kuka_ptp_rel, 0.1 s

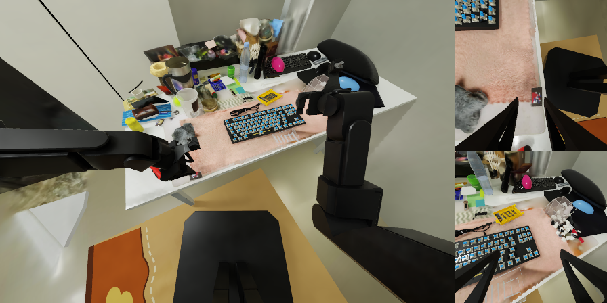R joints -18 13 -2 -113 -5 0 76, 601 -279 146, 82 -11 -56, -4 -99 13, 99. L joints 72 -60 -108 128 61 1 -41, 387 145 59, 14 -47 -87, -96 -27 0, 42. Torso joints 120. Base. Camera 219 26 447, 50 0 -86, -1 -100 0

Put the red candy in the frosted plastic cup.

L: PTP_REL {A1 -0.41, A2 0.00, A3 -0.20, A4 0.00, A5 -0.49, A6 0.10, A7 0.29}
L: GRIP(42.8)
